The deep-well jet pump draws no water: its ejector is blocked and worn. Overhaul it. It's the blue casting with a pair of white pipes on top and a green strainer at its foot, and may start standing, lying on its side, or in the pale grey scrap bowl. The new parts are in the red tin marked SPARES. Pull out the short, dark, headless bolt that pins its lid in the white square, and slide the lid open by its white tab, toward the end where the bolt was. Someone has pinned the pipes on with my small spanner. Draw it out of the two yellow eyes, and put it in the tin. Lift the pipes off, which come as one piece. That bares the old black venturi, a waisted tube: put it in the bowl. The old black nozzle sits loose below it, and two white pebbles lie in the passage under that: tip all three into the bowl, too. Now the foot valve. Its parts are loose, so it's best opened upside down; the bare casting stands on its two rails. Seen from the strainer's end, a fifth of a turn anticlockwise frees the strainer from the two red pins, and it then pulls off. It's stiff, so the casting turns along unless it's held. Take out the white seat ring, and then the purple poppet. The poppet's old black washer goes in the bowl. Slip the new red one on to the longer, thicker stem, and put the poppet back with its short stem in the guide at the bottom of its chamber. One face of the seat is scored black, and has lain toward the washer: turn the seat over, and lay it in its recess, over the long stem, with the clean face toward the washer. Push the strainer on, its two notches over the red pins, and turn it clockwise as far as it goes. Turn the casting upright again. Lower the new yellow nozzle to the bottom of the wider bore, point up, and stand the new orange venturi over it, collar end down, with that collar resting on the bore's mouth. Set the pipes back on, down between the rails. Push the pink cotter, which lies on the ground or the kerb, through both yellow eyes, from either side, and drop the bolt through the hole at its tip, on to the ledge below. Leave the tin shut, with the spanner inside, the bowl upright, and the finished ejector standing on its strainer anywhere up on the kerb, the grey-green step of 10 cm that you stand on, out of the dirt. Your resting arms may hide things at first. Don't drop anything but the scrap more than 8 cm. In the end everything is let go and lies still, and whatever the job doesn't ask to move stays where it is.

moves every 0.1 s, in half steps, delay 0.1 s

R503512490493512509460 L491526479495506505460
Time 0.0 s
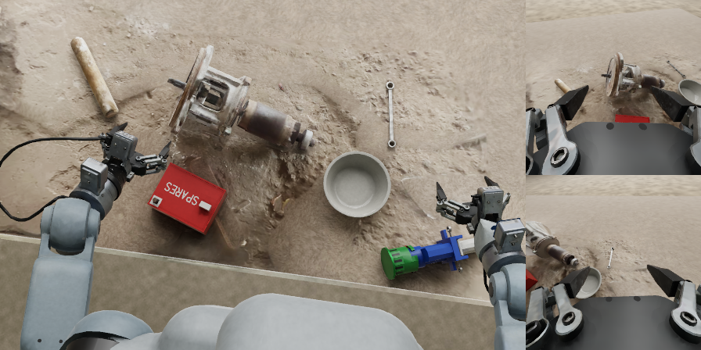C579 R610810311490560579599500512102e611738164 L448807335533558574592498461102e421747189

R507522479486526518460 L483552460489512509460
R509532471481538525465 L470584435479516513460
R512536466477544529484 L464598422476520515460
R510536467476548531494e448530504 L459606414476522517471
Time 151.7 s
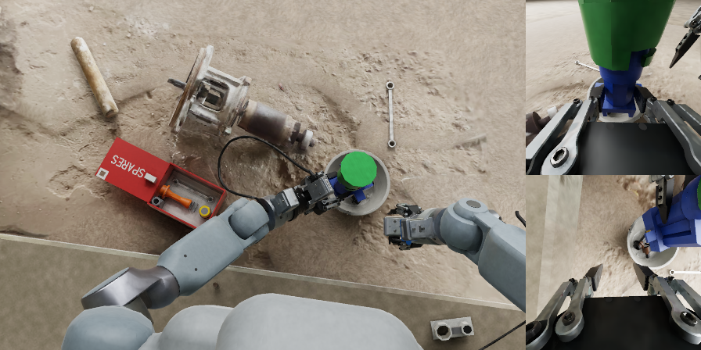C579 R581855290472595513495485599058e641723225 L559854317580546539544499410044e446764238

L515486506493494511490
L519484510485488522490
L534464514481484526490
L540462517478482531490
L544458517478482531490e554502532
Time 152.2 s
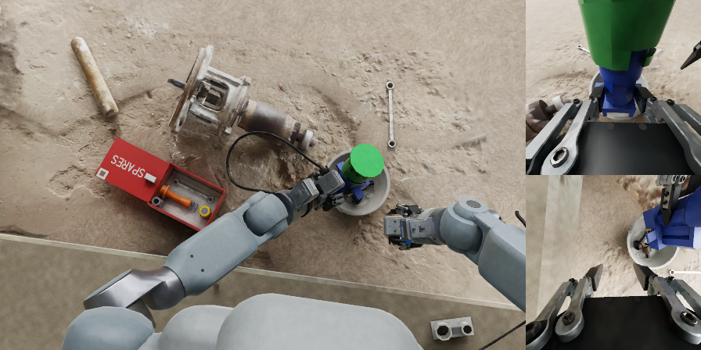C579 R581855290472595513495485599058e641723225 L560855318564566538553497415044e448764239

L543458523477480529490e568498544
L533464524475478527490
L530470518473474523490
L515478524478470517490
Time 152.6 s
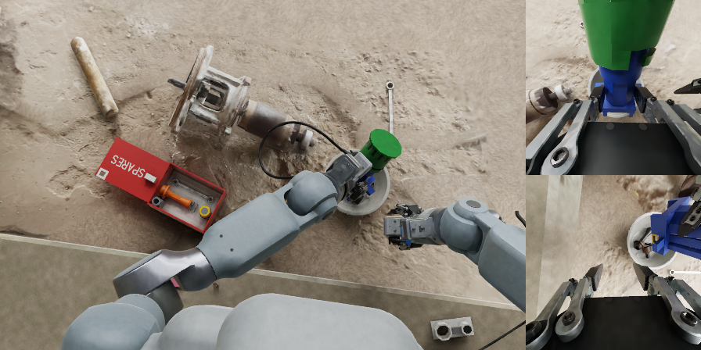C579 R581855290472595513495485599058e641723225 L566850321543585532568493427044e459763248

L495488523476462515490e530460595
L487492522476456505490e525482537
L493488521483456492490
L488494514484454486490
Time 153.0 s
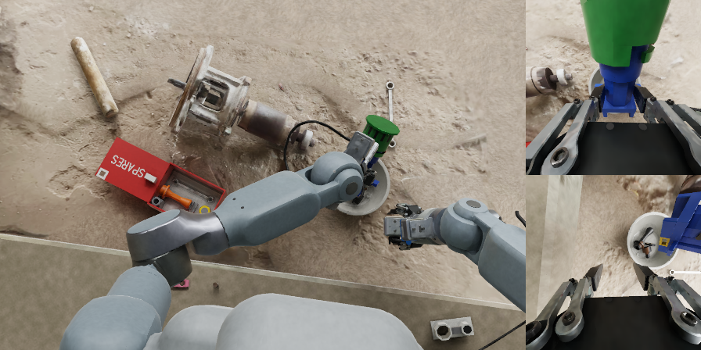C579 R581855290472595513495485599058e641723225 L565848324531591526584487447044e464758264

L485498508484454484490e489510479
L493494507486460484490e485504494
L489492511490466485490
L495494509495480491490
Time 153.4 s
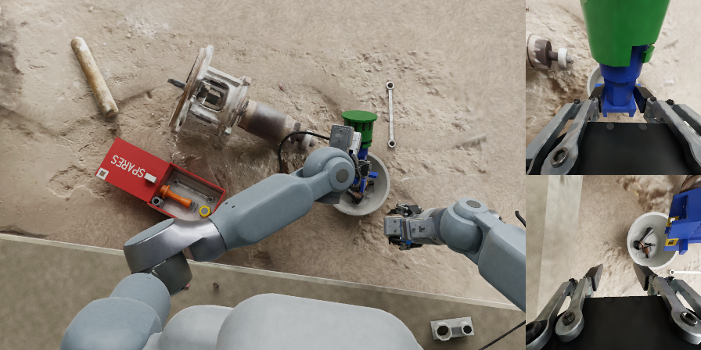C579 R581855290472595513495485599058e641723225 L561847326532591526594472482044e463760259

L500496500500494498490
L506496499
L508494499e497496508
L508494499e497496508
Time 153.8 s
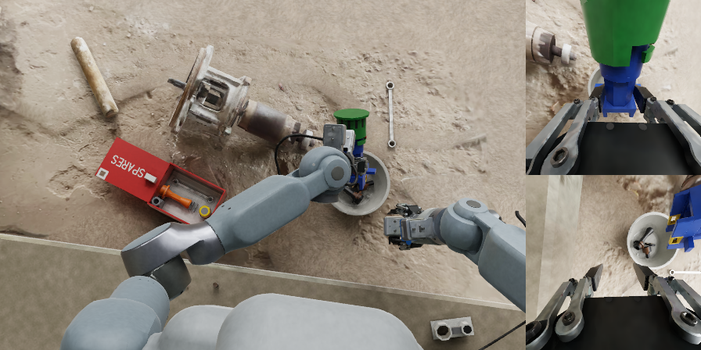C579 R581855290472595513495485599058e641723225 L560848326532591526595470488044e462760258

L504494503
L505494505
L504494503
L504496503
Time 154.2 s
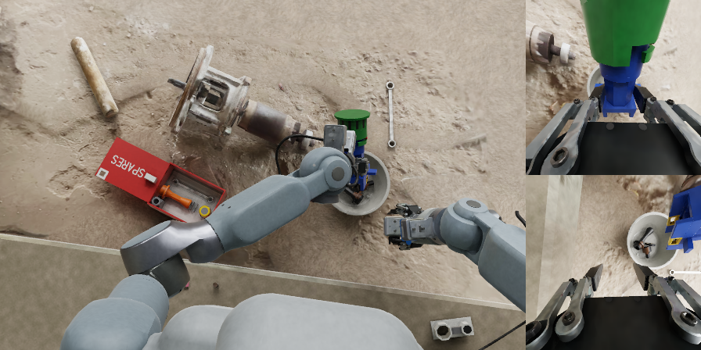C579 R581855290472595513495485599058e641723225 L560847326532591526595470488044e462760258

L504496503
L504496501
L504496501
L504496501
L504496501
L504496501
L504496501
L504496501
L502498502
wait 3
L496502497499486488490
L491504493497474476490
L476510483494464468490e444514452
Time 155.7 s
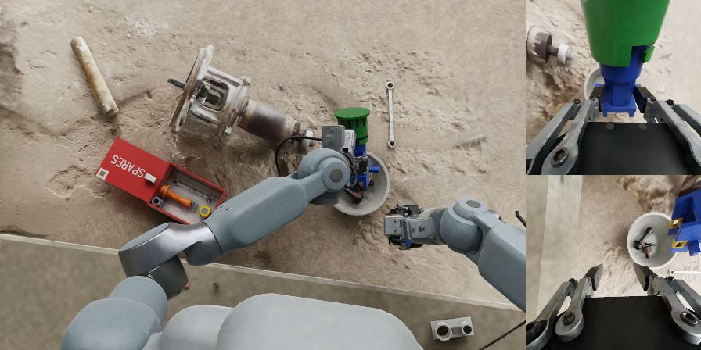C579 R581855290472595513495485599058e641723225 L561846327536589529593464493044e460761256

L474512481494458465490e441514445
L475510481494458465490
L479510476493458463490
L477508479488458465490
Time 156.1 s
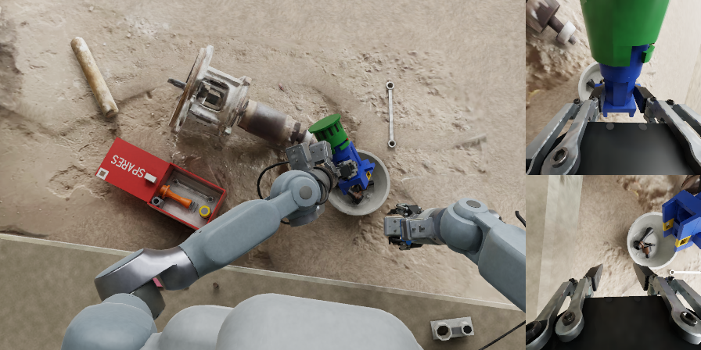C579 R581855290472595513495485599058e641723225 L557848324548579538579442520044e451763245

L475508479482458468490
L484500486473460473490e494504465
L491494489463464478490e502502486
L498486496456472485490
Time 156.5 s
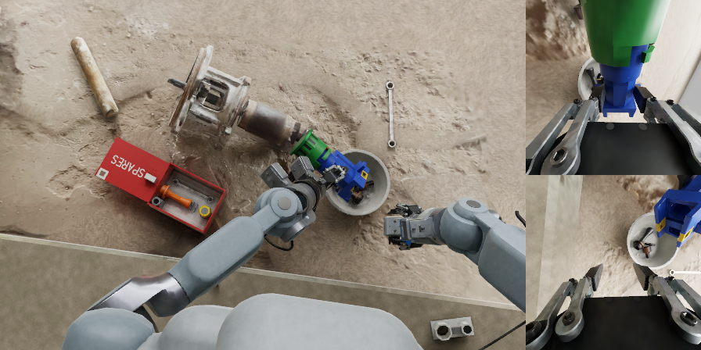C579 R581855290472595513495485599058e641723225 L553850320552575541558434548044e448765234

L500482502452476488490
L507478505448482490490
L505478507447484494490e523492570
L505480511447490498490e522482594
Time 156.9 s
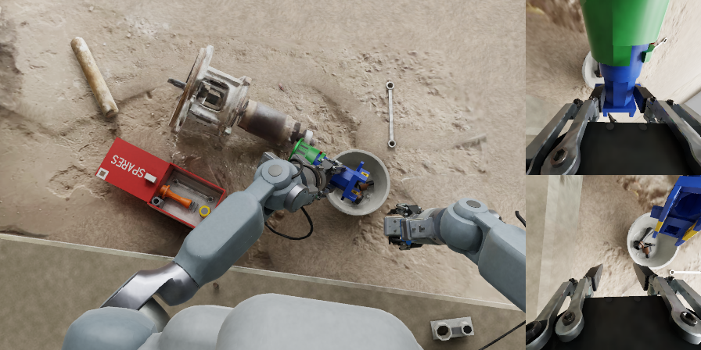C579 R581855290472595513495485599058e641723225 L554847317553583518540456580044e454765239

L501484512448498502490
L503486512452498504490
L503488512456498503490
L501496506476498501490e515476557
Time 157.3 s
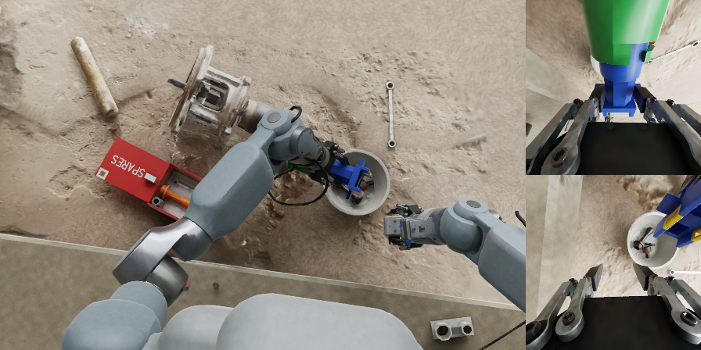C579 R581855290472595513495485599058e641723225 L555843318551585489538488592044e461761255

L499502504492500501490e493488527
L494512499509510509490
L500512502520518514490
L507508507530526518490
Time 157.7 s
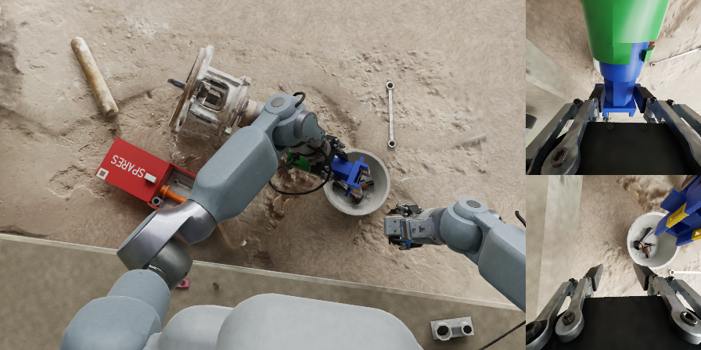C579 R581855290472595513495485599058e641723225 L554844319547587486542492591044e463758263

L507508511535530522490e490482533
L513508508535532522490e491480539
L507510511537536524490
L507510507535538520490
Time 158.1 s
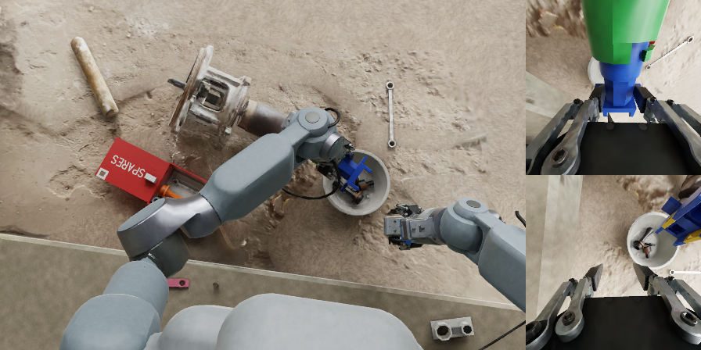C579 R581855290472595513495485599058e641723225 L555846323532595501561479576044e462756268

L512508503532540516490
L514506502530542514490
L516504502528544513490e500482530
L516502502526546511490e496478533
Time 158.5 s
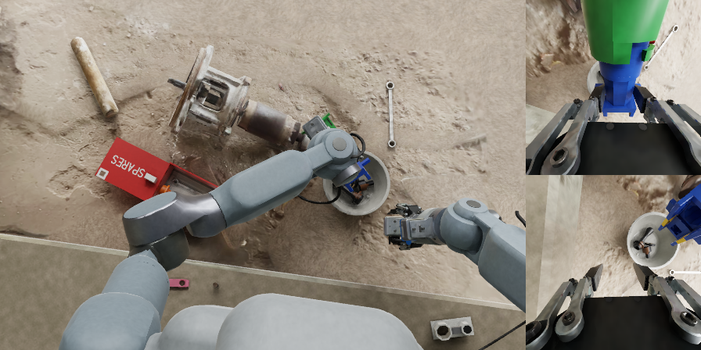C579 R581855290472595513495485599058e641723225 L556848325523596515580473554044e463754270

L511500505524548511490
L508502501524548511490
L510502499525548509490
L511504493527546507490
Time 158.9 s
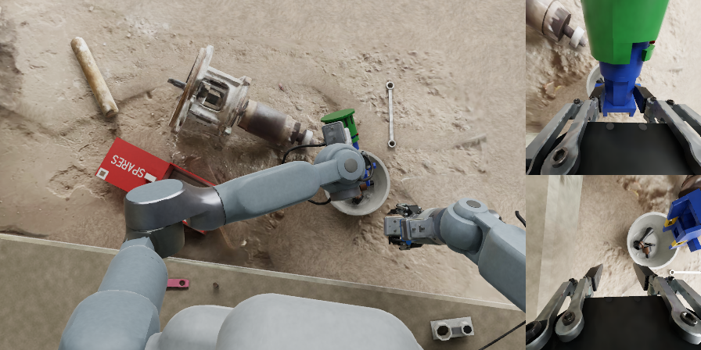C579 R581855290472595513495485599058e641723225 L560848326523594526595472515044e461750276

L507504491527544507490
L506506487529544507490
L508504487531544506490
L506506481529544505490
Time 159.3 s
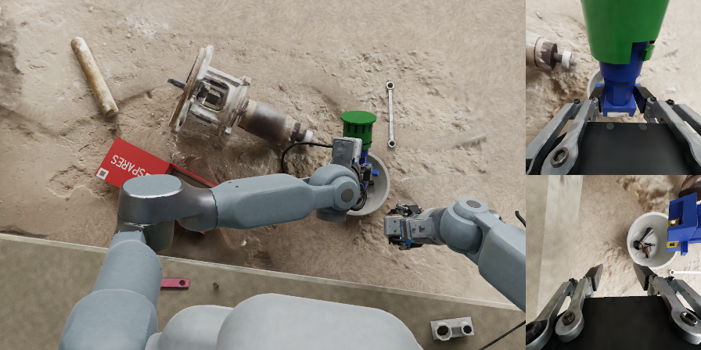C579 R581855290472595513495485599058e641723225 L562848325530588537595477478044e458748279

L506506481529544505490
L502506486527538505490e480500498
L503506488525532503490e483502494
L499506490512516501490
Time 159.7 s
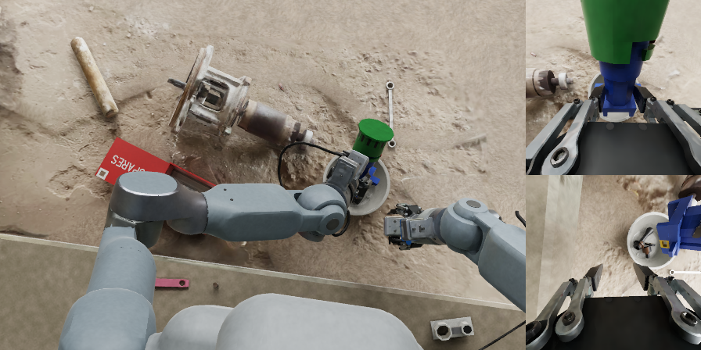C579 R581855290472595513495485599058e641723225 L564848323539581544586486450044e455747280

L495506493
hold
hold
hold
L498502502
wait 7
R478476489511486505500 L494498503493488493490
R457452479520472512500 L488496503486476486490
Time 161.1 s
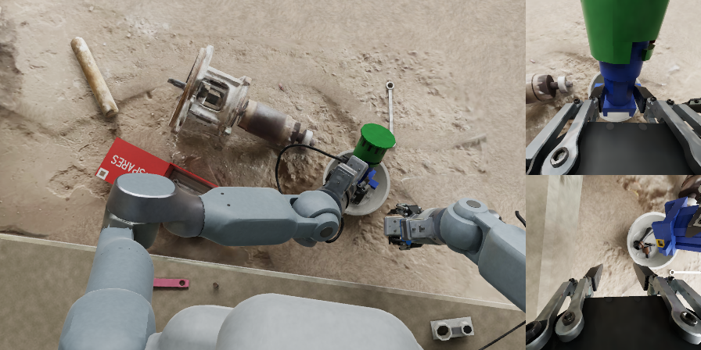C579 R581854290472595514493484598058e642721224 L564849322542579546583488445044e453747279

R433424460528460519500 L480498504479466478490
R420408455533452524500 L480496502477460475490
R413402448533450526500 L482496502475460473490
R414402452535450524500 L484494500475460473490
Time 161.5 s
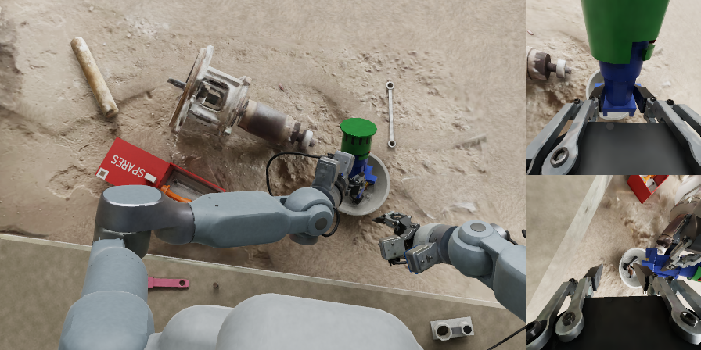C579 R570841285457588522472464589058e647714218 L561849323542579545590472466044e449750275

R416402452535450524500 L480494500477460473490e471526447
R416402452535450524500 L481496496476462471490e471526443
R431418460529458521500 L481498490476462469490
R439432465522466517500 L479496491478462468490
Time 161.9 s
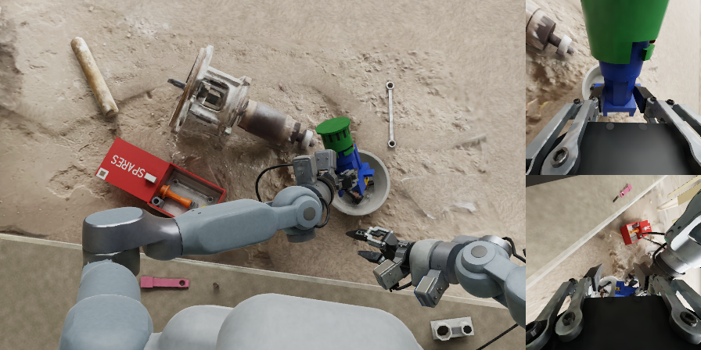C579 R554821277435572523452437561058e650705213 L557848322545578543587451498044e443754266

R468462484513482510500e500496486 L480496484480462466490
R489486493504496503500e499502488 L481498480480464464490
L481500476480466464490
L479500476481464464490
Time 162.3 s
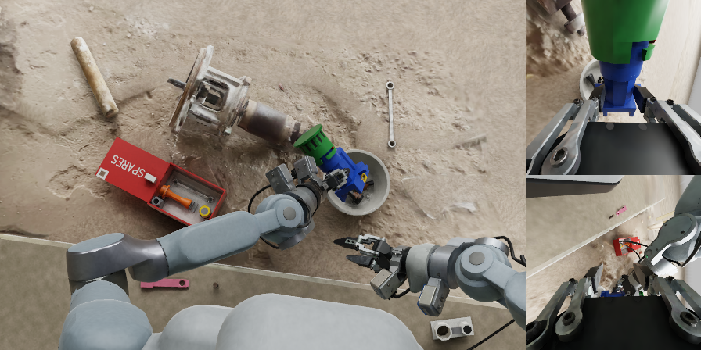C579 R547813272427565520449428547058e651704211 L553848319552572545566432532044e437758252

L476496469481466462490
L473494461479470460490
L464484452479476458490
L461476444479480456490e453490411
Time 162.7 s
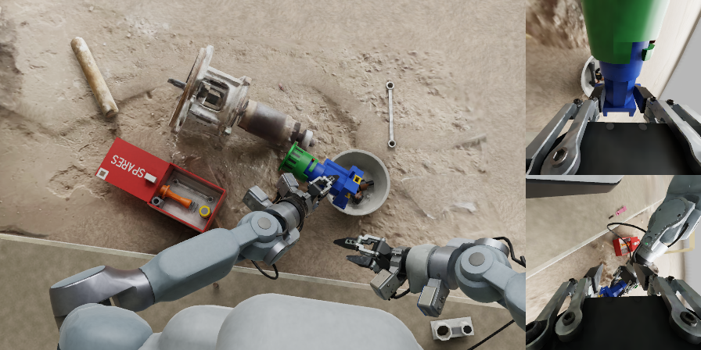C579 R547813272427565520449428547058e651704210 L548847313560564549535425555044e430759238

L454464433477492457490e438478419
L449452426476500455490
L443444428481508458490
L446442424483514462490
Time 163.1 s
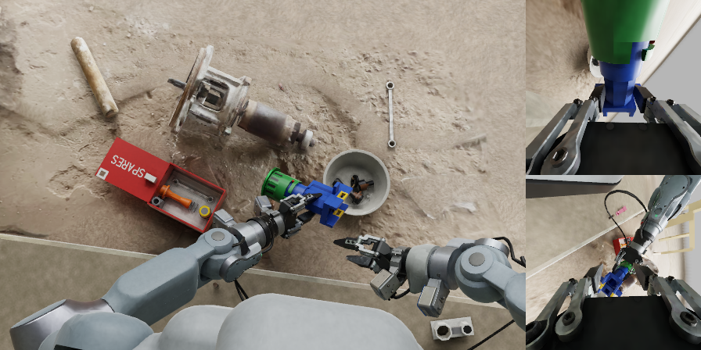C579 R547813272427565520449428547058e651704210 L538840300575551542510428569044e418755225

L450438423483518462490
L448440424483518462490
L454448433486516467490
L456458439486514471490
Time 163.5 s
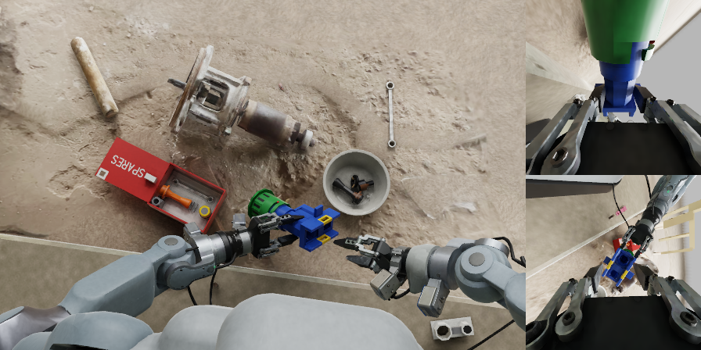C579 R547813272427565520449428547058e651704210 L528829285591533527500436577044e405746222

L476474467492508483490
L490494487495502495490
L501494496
L503494494
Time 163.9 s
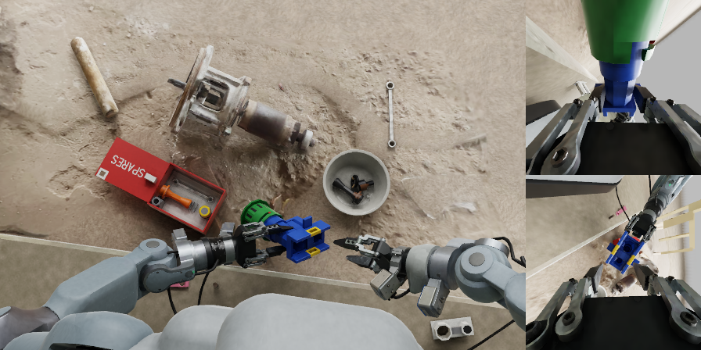C579 R547813272427565520449428547058e651704210 L524825280594526522498439580044e402742222

L503494494
L503494494
L503492496
L503492496
L501494496
L501494496
L501494496
L501494496
L501494496
L502496498
L502496500
hold
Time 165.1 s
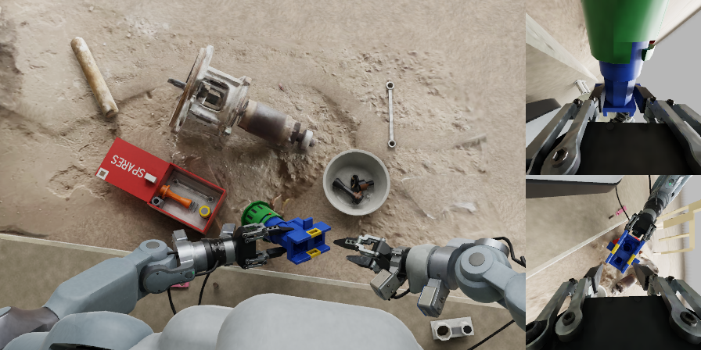C579 R547813272427565520449428547058e650704211 L524825279594525521498440580044e402742222

hold
R521520522502500500500
R540540544506502499500
R569566570510504497500
R580578579510504497500
R591586588511506495500
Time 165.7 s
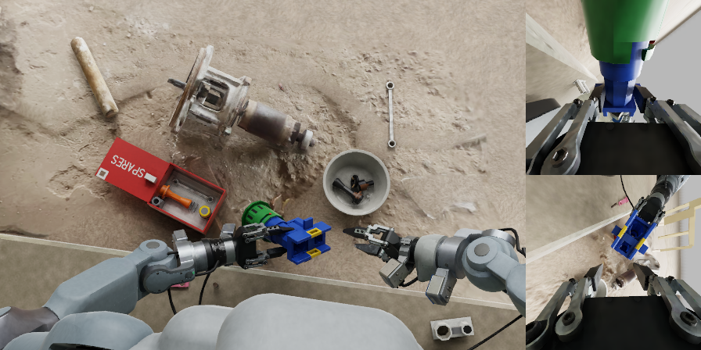C579 R554821281426563524450425543058e649709213 L524825279595525521498440580044e402742222

R591586588511506495500
R591584586511506495500
R591584588511506495500
R593586587509506495500
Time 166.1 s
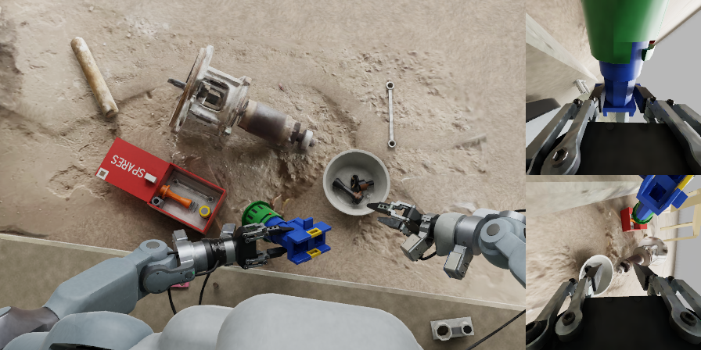C579 R570837297428562531449423538058e643719221 L524824279595525521498440580044e402742222

R595586587509508495500
R586574574509508495500
R574564559507506495500
R546538533
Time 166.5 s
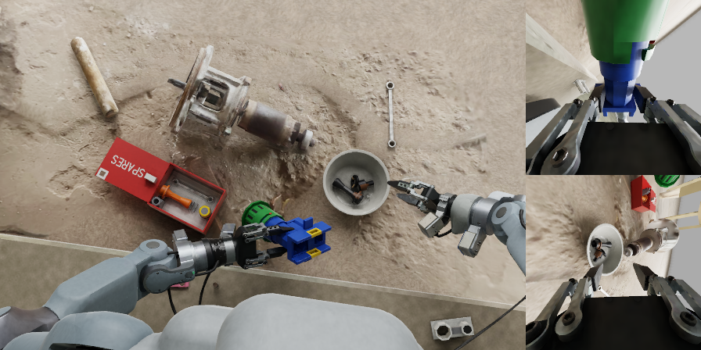C579 R583850312430561537449421534058e635730231 L524824279595525521498440580044e402742222

R526516513
R510502501
hold
hold
